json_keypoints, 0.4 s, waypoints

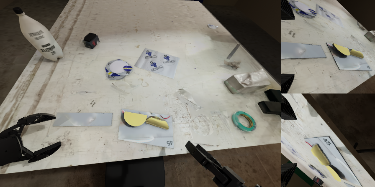R 168 -223 75, 78 35 -52, 13 73 67, 89. L 251 297 90, 44 -75 -49, -76 -3 -65, 105. Camera 161 15 520, 50 -8 -86, -6 -100 6
{"right": {"points": [74.7, -264.3, 138.4, 160.8, -262.4, 38.7, 175.3, -183.3, 112.2]}, "left": {"points": [197.5, 387.6, 148.2, 203.1, 295.5, 49.2, 298.0, 298.6, 130.7]}}

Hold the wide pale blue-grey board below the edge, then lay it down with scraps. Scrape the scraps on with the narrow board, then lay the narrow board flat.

{"right": {"points": [73.9, -270.6, 146.1, 158.5, -275.5, 40.6, 175.7, -184.1, 124.4]}, "left": {"points": [198.8, 388.6, 148.6, 204.1, 296.6, 49.5, 299.0, 299.4, 131.1]}}
